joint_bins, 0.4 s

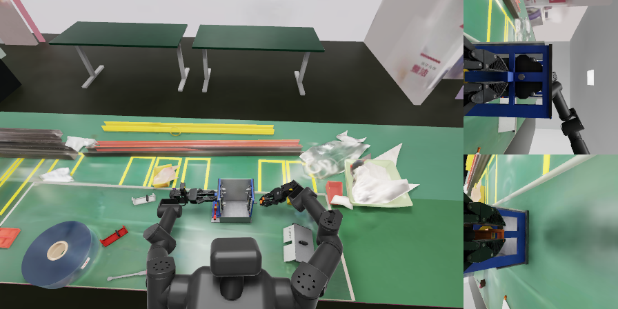R joints -71 -41 92 -54 138 9 -64, 533 -170 108, -2 71 -71, -100 -4 -1, 23. L joints -47 23 -46 -31 52 -27 -89, 523 112 192, 4 -100 5, -100 -4 0, 18. Camera -105 0 1324, 64 2 -77, 4 -100 1

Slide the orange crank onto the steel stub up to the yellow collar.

128 129 128 125 128 125 131 17 128 128 128 128 128 128 128 7
